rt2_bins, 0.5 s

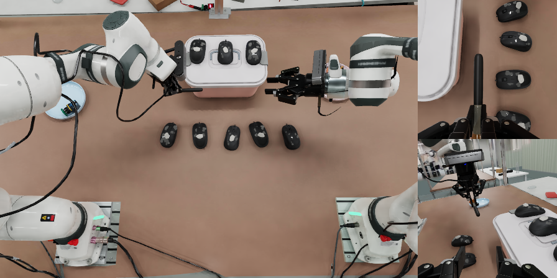R 416 -153 266, 19 93 -30, 96 -24 -15, 45. L 439 159 221, 1 -29 -96, -100 -2 0, 12. Camera -37 31 1053, 32 2 -95, -1 -100 -3

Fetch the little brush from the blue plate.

0 126 158 118 142 110 144 124 123 84 135 128 129 117 254
